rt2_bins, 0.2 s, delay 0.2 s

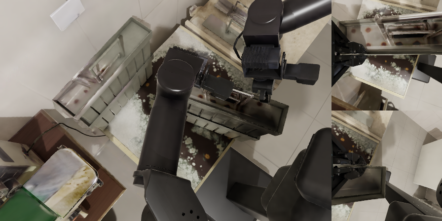R 211 -214 352, -41 -15 -90, -32 95 -1, 4. L 451 -37 347, 1 0 -100, -27 96 -1, 3. Camera 341 192 1065, 16 -21 -96, -79 -62 0

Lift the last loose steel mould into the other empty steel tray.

0 128 128 124 128 128 128 255 128 128 124 128 128 128 255
